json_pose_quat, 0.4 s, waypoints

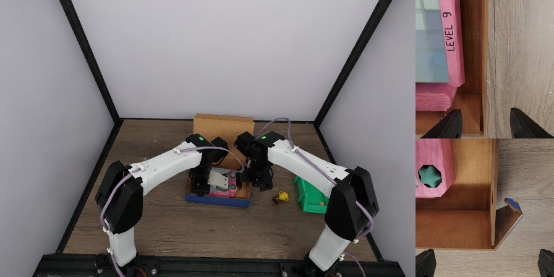R 254 -116 122, -3 2 -100, -7 -100 -2, 73. L 243 69 120, 0 2 -100, -100 5 0, 34. Camera -130 48 804, 68 0 -73, 2 -100 1
{"right": {"position": [0.254, -0.116, 0.122], "rotation": [0.011, -0.999, 0.033, 0.014], "gripper": 0.073}, "left": {"position": [0.243, 0.069, 0.120], "rotation": [0.008, -0.689, 0.725, 0.006], "gripper": 0.034}}

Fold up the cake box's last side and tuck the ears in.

{"right": {"position": [0.253, -0.125, 0.092], "rotation": [-0.004, -0.999, 0.037, 0.006], "gripper": 0.074}, "left": {"position": [0.243, 0.070, 0.089], "rotation": [0.011, -0.683, 0.731, 0.000]}}
